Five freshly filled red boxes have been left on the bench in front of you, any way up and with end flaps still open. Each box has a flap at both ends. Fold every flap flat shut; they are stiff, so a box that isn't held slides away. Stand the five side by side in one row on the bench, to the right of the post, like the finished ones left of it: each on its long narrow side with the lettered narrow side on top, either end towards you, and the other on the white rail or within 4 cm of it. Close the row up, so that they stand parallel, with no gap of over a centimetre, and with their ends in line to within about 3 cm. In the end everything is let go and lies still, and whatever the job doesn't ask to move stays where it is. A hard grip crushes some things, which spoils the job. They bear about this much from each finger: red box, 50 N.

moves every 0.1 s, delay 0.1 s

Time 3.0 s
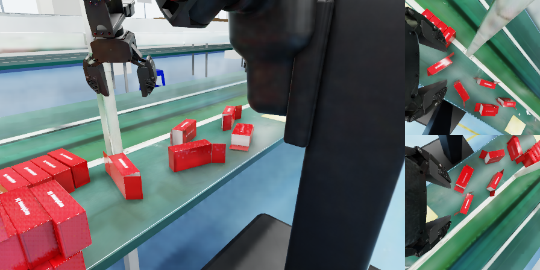C522 R544549507466594494484501599082e633493498 L452547407501594535600500498083e445478315

R472507481501486499487
R473508480501486499494
R472508481500486499500
R473509480500486498500
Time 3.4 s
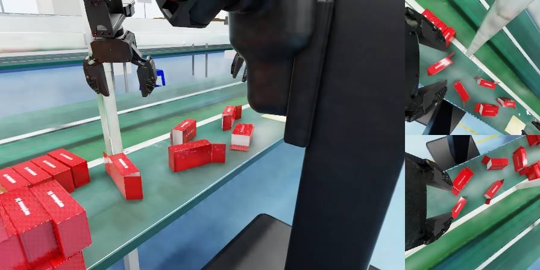C522 R533552499469594489465499594068e624484507 L452547407501594535600499498083e445478315

R474510481501486498500
R474509481501486498500
R474509480500486498500
R474509480500486499500
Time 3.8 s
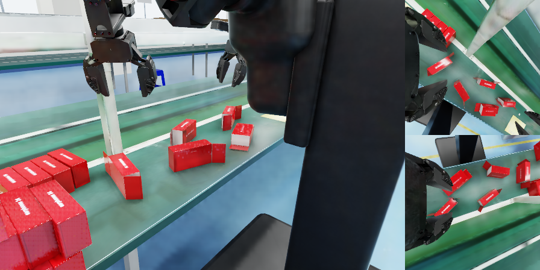C522 R521555492473595484446499584068e608471515 L452547407501594535600499498083e445478315

R474509481501486499500
R474509480501486498500
R472508481500486498500
R472508481500486499500e455495504
